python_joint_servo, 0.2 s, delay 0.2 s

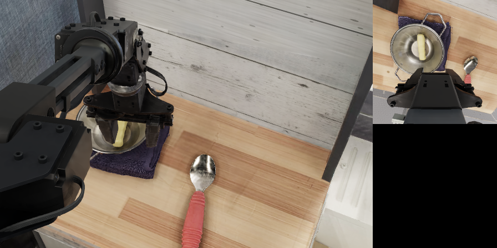R joints 15 16 14 0 58 -3, 322 83 70, -2 -1 -100, 29 -96 0, 41. Camera 6 -132 600, 54 25 -81, 42 -91 0
arm.servo_j([0.263, 0.281, 0.251, -0.001, 1.017, -0.049])
arm.gripper.move(0.041)

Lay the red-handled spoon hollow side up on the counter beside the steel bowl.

arm.servo_j([0.092, 0.166, 0.447, 0.003, 0.928, -0.198])
arm.gripper.move(0.042)
